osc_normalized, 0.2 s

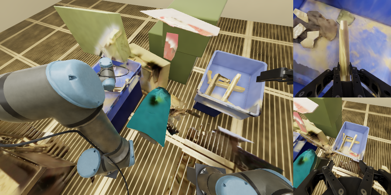R 376 -367 437, 49 -1 -87, -1 -100 0, 87. L 514 438 43, 1 26 -97, 100 6 3, 31. Camera 78 2 767, 47 16 -87, 17 -98 -9

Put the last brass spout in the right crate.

[0.000, 0.000, 0.000, 0.000, 0.000, 0.000, -1.00, 0.001, 0.001, 0.003, 0.000, 0.000, 0.000, 1.00]
